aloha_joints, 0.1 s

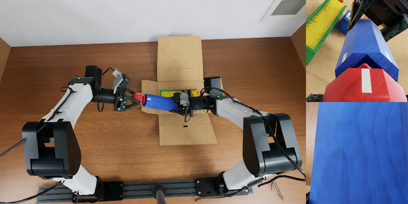R joints 5 104 50 -9 -66 -67, 329 -66 101, 11 92 -37, 99 -8 10, 53. L joints -2 107 73 -52 69 51, 336 79 159, -1 -93 -36, -81 -21 55, 53. Camera 68 20 797, 37 -1 -93, -4 -100 -1
[-0.042, 1.865, 1.266, -0.909, 1.201, 0.882, 0.52, 0.079, 1.820, 0.874, -0.154, -1.151, -1.171, 0.52]

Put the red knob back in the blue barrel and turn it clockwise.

[-0.051, 1.860, 1.255, -0.891, 1.201, 0.833, 0.12, 0.079, 1.820, 0.874, -0.154, -1.151, -1.171, 0.12]
